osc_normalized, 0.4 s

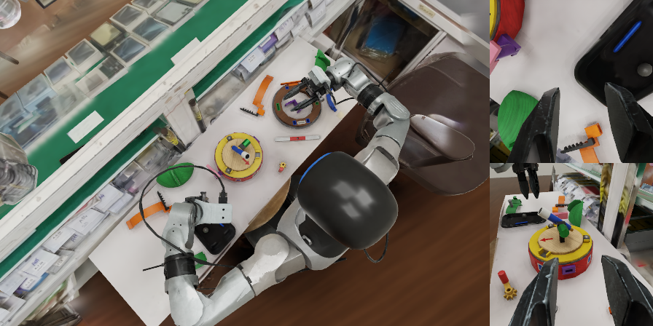R 262 -178 159, 21 96 -16, 98 -21 0, 31. L 215 184 99, 6 -25 -97, -68 70 -22, 31. Camera 82 155 919, 18 -16 -97, -67 -74 0

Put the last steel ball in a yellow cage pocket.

[0.000, 0.000, 0.000, 0.000, 0.000, 0.000, 0.23, -0.168, 0.222, -0.174, 0.297, 0.028, -0.260, 0.23]
